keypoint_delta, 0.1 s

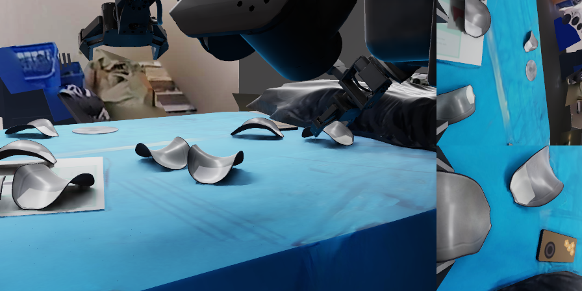R 286 216 1287, -38 76 53, 79 -4 61, 94. L -174 16 901, -25 57 78, 95 0 31, 107. Camera 245, 0 19 98, 100 0 0

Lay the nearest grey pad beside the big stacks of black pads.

R500500500490501492509500508
